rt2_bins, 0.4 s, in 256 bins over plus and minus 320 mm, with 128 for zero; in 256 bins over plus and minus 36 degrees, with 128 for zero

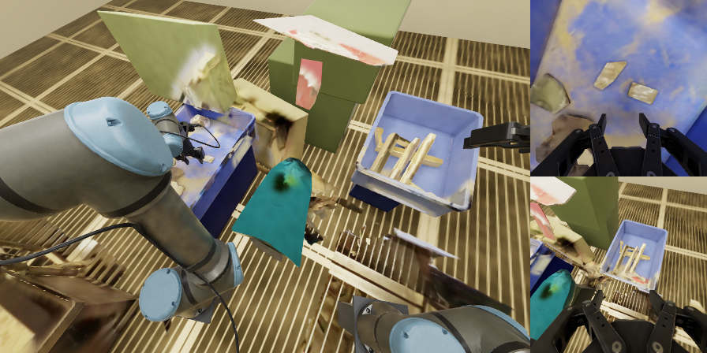R 376 -367 437, 49 -1 -87, -1 -100 0, 87. L 503 480 41, 0 0 -100, 18 -98 0, 65. Camera 78 2 767, 47 16 -87, 17 -98 -9

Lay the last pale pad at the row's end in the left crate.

0 128 128 128 128 128 128 0 99 142 128 128 128 237 65
